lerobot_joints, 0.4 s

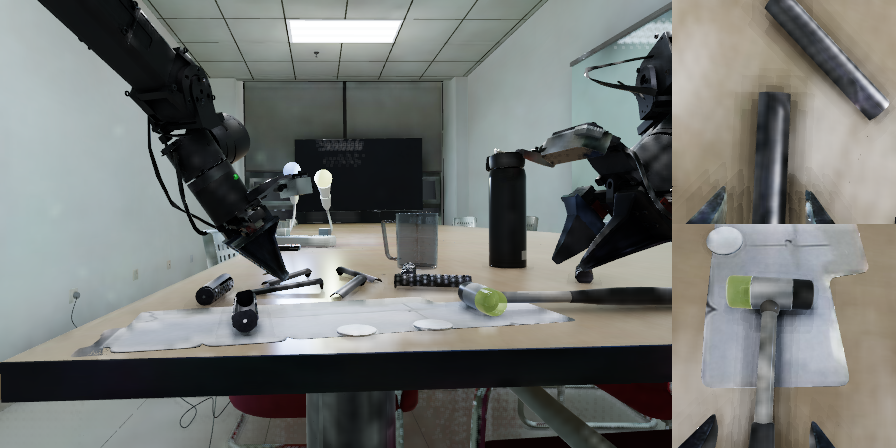R joints -10 130 106 -81 -43 -113, 401 -251 55, -10 72 -69, 99 13 -1, 42. L joints -17 136 112 -42 25 44, 500 78 29, 23 -51 -83, -91 -41 1, 35. Camera -46 -13 97, 100 2 -2, 2 -100 -1
{"right_j1.pos": -9.7, "right_j2.pos": 130.4, "right_j3.pos": 106.1, "right_j4.pos": -80.9, "right_j5.pos": -43.3, "right_j6.pos": -113.4, "right_grip.pos": 47, "left_j1.pos": -17.3, "left_j2.pos": 135.6, "left_j3.pos": 112.2, "left_j4.pos": -42.5, "left_j5.pos": 24.8, "left_j6.pos": 44.1, "left_grip.pos": 40}

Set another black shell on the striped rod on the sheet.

{"right_j1.pos": -9.7, "right_j2.pos": 130.4, "right_j3.pos": 106.1, "right_j4.pos": -80.9, "right_j5.pos": -43.3, "right_j6.pos": -113.4, "right_grip.pos": 47, "left_j1.pos": -18.0, "left_j2.pos": 137.4, "left_j3.pos": 112.5, "left_j4.pos": -40.0, "left_j5.pos": 25.7, "left_j6.pos": 43.5, "left_grip.pos": 40}
